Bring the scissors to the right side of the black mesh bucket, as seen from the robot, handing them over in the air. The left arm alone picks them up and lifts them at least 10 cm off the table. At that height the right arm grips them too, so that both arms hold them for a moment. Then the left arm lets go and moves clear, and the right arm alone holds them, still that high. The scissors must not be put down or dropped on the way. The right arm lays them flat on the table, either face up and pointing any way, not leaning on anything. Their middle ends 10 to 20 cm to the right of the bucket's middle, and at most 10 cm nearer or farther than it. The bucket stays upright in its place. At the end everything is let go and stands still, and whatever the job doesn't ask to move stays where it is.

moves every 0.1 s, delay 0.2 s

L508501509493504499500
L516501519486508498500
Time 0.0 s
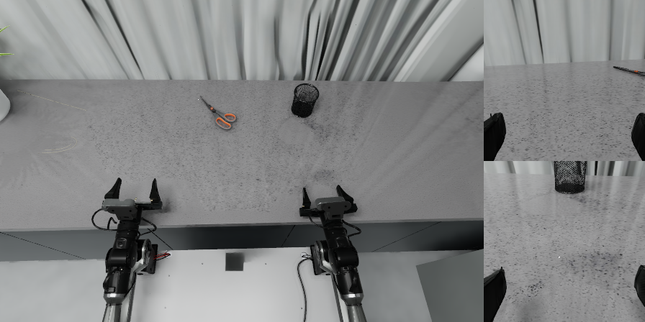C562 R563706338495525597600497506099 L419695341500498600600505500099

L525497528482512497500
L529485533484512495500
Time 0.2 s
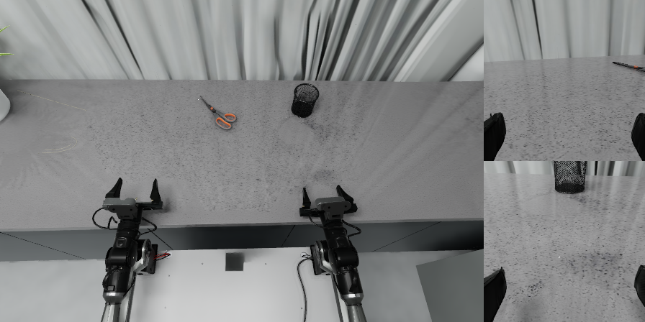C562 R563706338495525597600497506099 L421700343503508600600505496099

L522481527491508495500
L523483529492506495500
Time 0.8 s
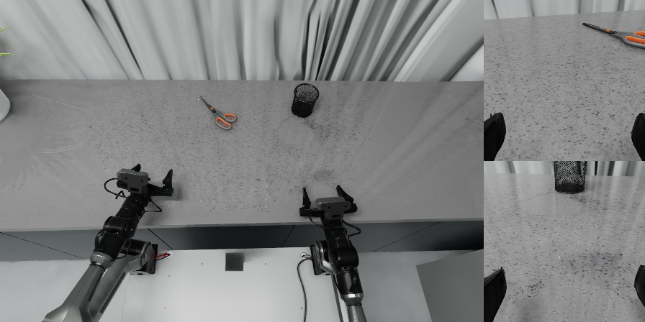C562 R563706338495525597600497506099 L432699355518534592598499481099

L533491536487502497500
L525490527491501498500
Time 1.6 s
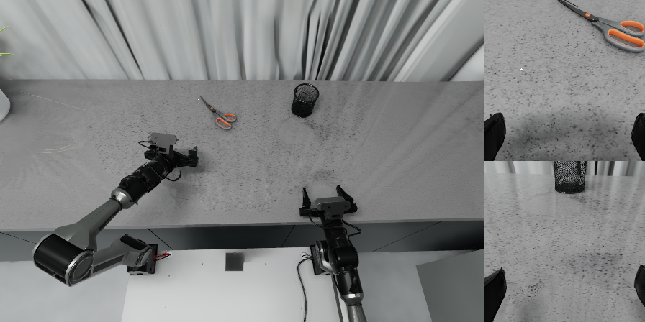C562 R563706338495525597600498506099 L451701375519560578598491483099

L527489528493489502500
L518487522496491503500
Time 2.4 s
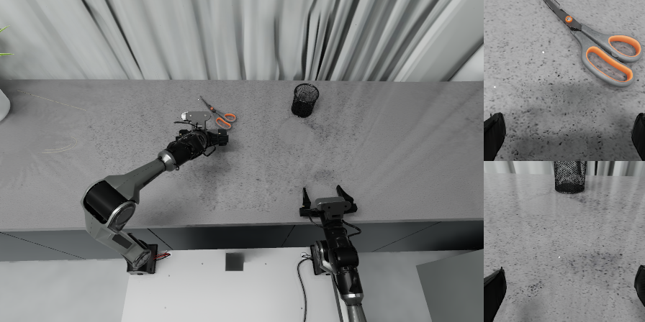C562 R563706338495525597600498506099 L471706391503572570600495501099

L522476524504487503500
L513473518505489503500
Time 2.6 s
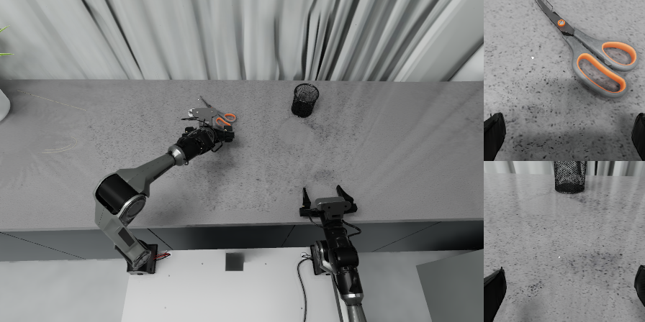C562 R563706338495525597600498506099 L475707394500573569600495505099

L512471518506489503500
L511468519508488503500
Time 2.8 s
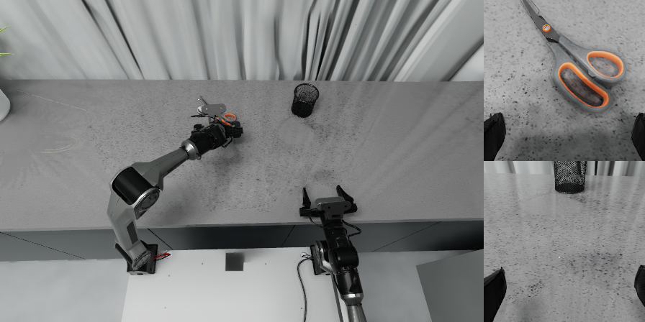C562 R563706338495525597600498506099 L481709398496573568599496509099

L512466520509488503500
L506465514508490503500
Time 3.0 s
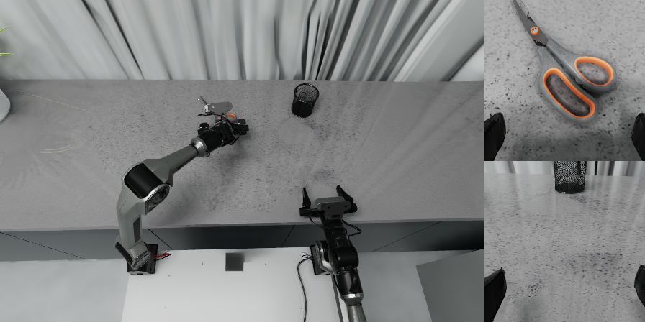C562 R563706338495525597600498506099 L485710401493572569599497514099

L502462511508491502500
L498460509509491501500
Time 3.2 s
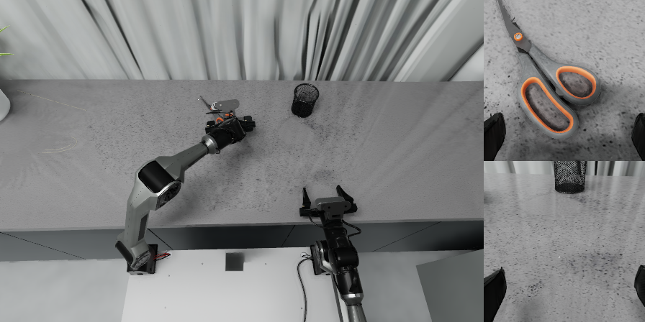C562 R563706338495525597600498506099 L490712405490572569599498517099

L497458508509491501500
L495456506509492501500
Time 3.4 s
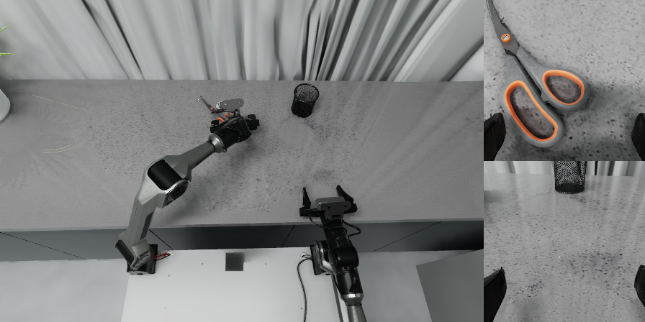C562 R563706338495525597600498506099 L492713407488571569598498520099

L493455505509492502500
L492454504509493501500
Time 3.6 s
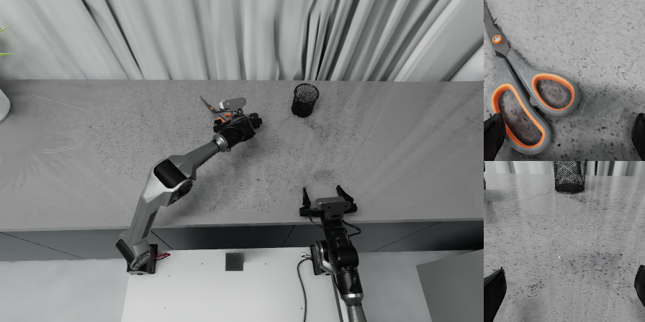C562 R563706338495525597600498506099 L494714408486570570598497522099

L491453503509493501500
L491452503509493501500
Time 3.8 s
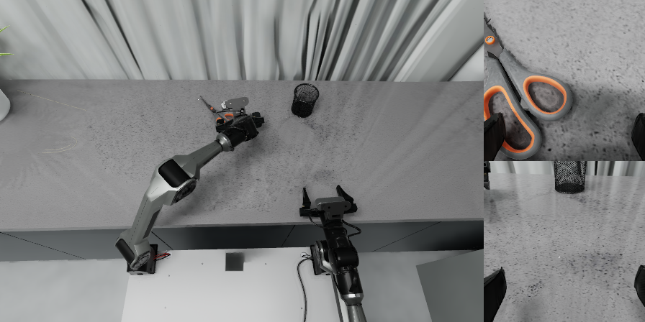C562 R563706338495525597600498506099 L495714409485570570597497523099

L491451503509493501500
L489451500509494501500
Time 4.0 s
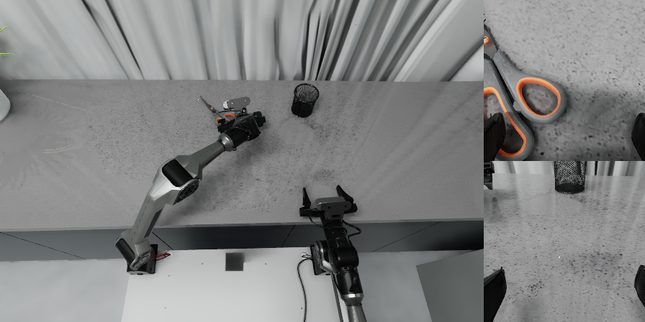C562 R563706338495525597600498506099 L496715410485569571597497524099

L487451498508494501500
L485451497508495501500
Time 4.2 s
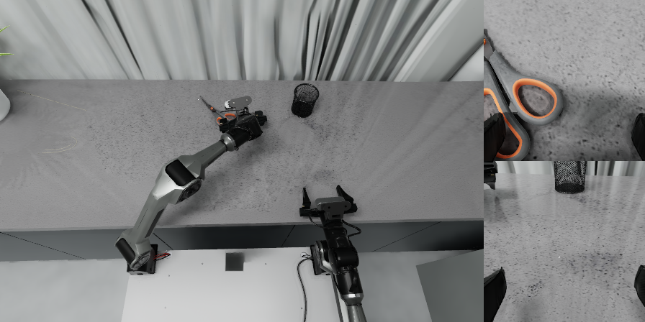C562 R563706338495525597600498506099 L497714411484568571597497525099

L485451497507495501500
L485451497507495501500
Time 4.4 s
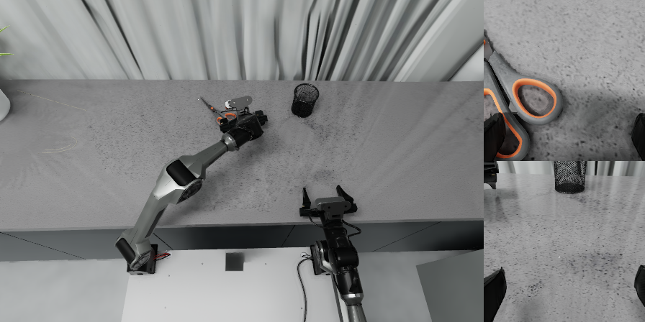C562 R563706338495525597600498506099 L497714411483568571597497525099

L485451497507495501500
L487455497507496501500
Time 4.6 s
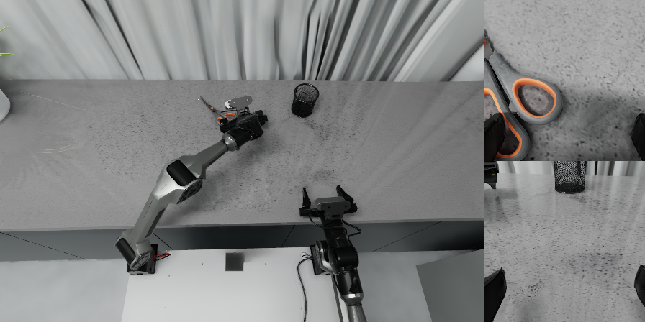C562 R563706338495525597600498506099 L497714411483568571597497526099

L489463497505497500500
L493475498504498499500
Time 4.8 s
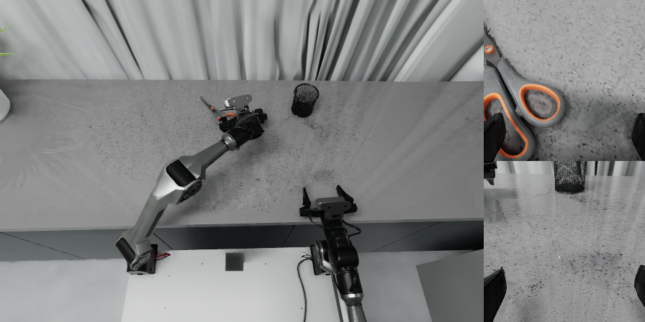C562 R563706338495525597600498506099 L496709411481566573596498528099

L496488499
L499498500
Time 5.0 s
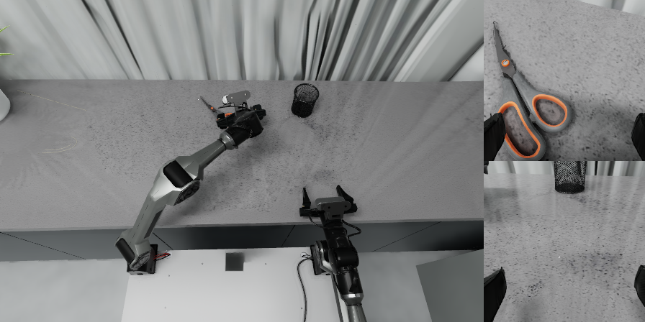C562 R563706338495525597600498506099 L494703411480564574596496529099

L500503500
L500504500
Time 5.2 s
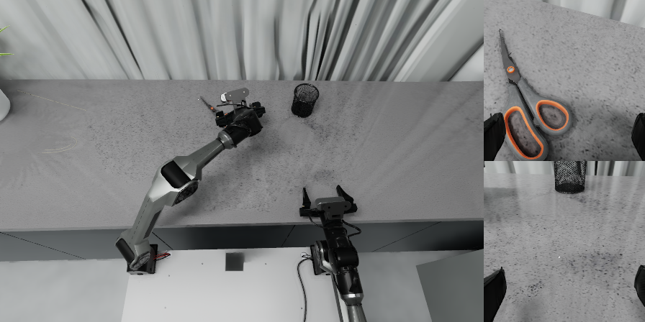C562 R563706338495525597600498506099 L494701411480563575596495529099

L500504500
L500504500
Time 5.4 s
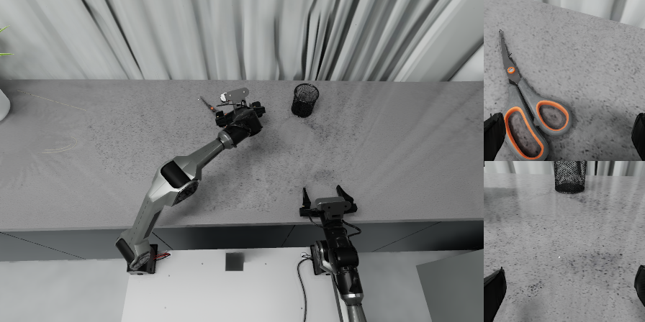C562 R563706338495525597600498506099 L494701411480563575596495529099

L500503500
L500503500
hold
